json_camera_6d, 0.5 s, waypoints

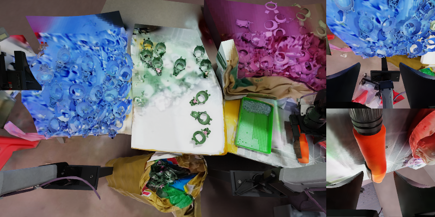R 630 140 649, 32 55 77, 92 3 -40, 67. L -430 -70 445, 1 -11 99, 100 1 0, 87. Camera 705, 0 -34 -94
{"right": {"position": [0.630, 0.140, 0.649], "rotation": [0.240, -0.833, 0.499, 0.918, 0.027, -0.397], "gripper": 0.067}, "left": {"position": [-0.430, -0.070, 0.445], "rotation": [0.006, -0.994, -0.113, 1.000, 0.007, -0.005], "gripper": 0.087}}

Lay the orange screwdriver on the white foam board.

{"right": {"position": [0.629, 0.157, 0.661], "rotation": [0.215, -0.822, 0.527, 0.928, 0.004, -0.372], "gripper": 0.066}, "left": {"position": [-0.430, -0.070, 0.445], "rotation": [0.006, -0.993, -0.114, 1.000, 0.007, -0.005], "gripper": 0.087}}
